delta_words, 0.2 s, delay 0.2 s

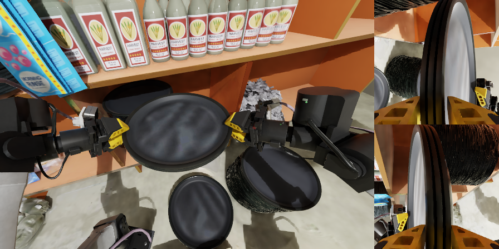R 105 272 269, -77 29 56, 31 95 -6, 22. L -205 261 258, 68 40 62, 44 -89 9, 21. Camera 865, -5 69 72, 100 8 0

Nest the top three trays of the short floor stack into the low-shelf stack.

R left 39 up 59 away 32 tipaway 8 ccw 11 tipleft 7 close 6 L left 16 up 35 near 1 tipaway 8 ccw 6 tipright 3 close 5
